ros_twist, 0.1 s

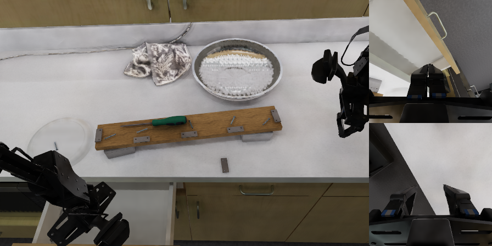R 375 -438 135, -1 0 -100, 87 -49 -1, 62. L 251 229 50, 9 24 -97, -72 68 10, 0. Camera -6 -18 715, 61 -3 -79, -13 -99 -6

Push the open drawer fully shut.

right_twist: {linear: {x: 0.000, y: 0.000, z: 0.000}, angular: {x: 0.00, y: 0.00, z: 0.00}}
right_gripper: {position: 0.063}
left_twist: {linear: {x: -0.113, y: 0.019, z: -0.081}, angular: {x: 0.06, y: 0.11, z: -0.22}}
left_gripper: {position: 0.000}
